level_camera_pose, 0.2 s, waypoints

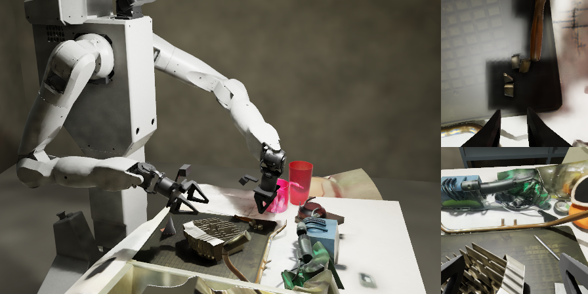R -65 732 1460, 88 36 -32, -34 -1 -94, 89. L 151 848 1664, -18 98 9, 44 0 90, 24. Camera 931, 0 34 94, 100 0 0
R484683615588536468466499406089 L538712666482598509544500590024

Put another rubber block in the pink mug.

L537717664481598509544501590028
